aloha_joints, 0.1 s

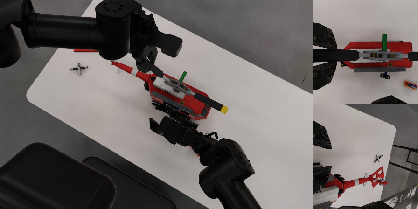R joints -35 -52 66 -116 -16 20 29, 368 -2 199, 16 75 -64, 97 1 25, 35. L joints -78 31 -86 -93 13 61 -64, 496 91 241, -1 -17 -99, -100 -2 2, 24. Camera 168 -121 1179, 23 13 -97, 49 -87 0
[-1.363, 0.534, -1.507, -1.619, 0.224, 1.060, -1.125, 0.25, -0.612, -0.914, 1.151, -2.023, -0.275, 0.353, 0.502, 0.36]

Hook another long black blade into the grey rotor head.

[-1.271, 0.638, -1.417, -1.637, 0.272, 0.918, -1.066, 0.00, -0.612, -0.914, 1.151, -2.023, -0.275, 0.353, 0.502, 0.37]
